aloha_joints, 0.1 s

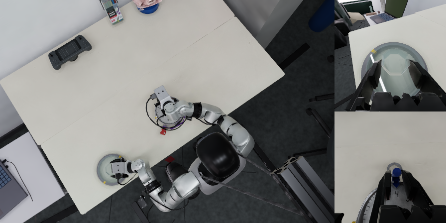R joints -69 -7 35 19 89 39 -82, 385 4 97, 71 -7 -70, -7 -100 2, 21. L joints 0 35 7 -13 -62 17 68, 233 378 29, 43 75 -50, 87 -49 1, 53. Camera 76 163 1440, 17 -10 -98, -56 -83 -1
[0.002, 0.617, 0.123, -0.222, -1.087, 0.300, 1.187, 0.65, -1.205, -0.130, 0.612, 0.333, 1.556, 0.685, -1.429, 0.25]

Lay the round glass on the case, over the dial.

[0.002, 0.629, 0.135, -0.250, -1.106, 0.320, 1.212, 0.53, -1.215, -0.140, 0.600, 0.319, 1.577, 0.710, -1.438, 0.25]
